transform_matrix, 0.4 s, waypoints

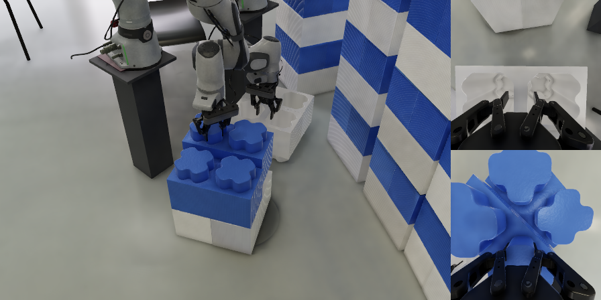R 339 -289 370, -2 0 -100, -36 -93 1, 55. L 257 101 196, 3 -13 -99, -96 -26 0, 63. Camera 1208 -1091 1353, -53 52 -67, 72 69 -4
right matrix: 0.932 -0.363 -0.020 0.339 -0.363 -0.932 0.001 -0.289 -0.019 0.006 -1.000 0.370; gripper: 0.055
left matrix: 0.261 -0.965 0.033 0.257 -0.956 -0.263 -0.133 0.101 0.137 0.003 -0.991 0.196; gripper: 0.063

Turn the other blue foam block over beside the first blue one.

right matrix: 0.933 -0.359 -0.004 0.344 -0.359 -0.933 -0.005 -0.291 -0.002 0.006 -1.000 0.358; gripper: 0.015
left matrix: 0.260 -0.965 0.032 0.257 -0.956 -0.262 -0.132 0.101 0.136 0.004 -0.991 0.196; gripper: 0.064
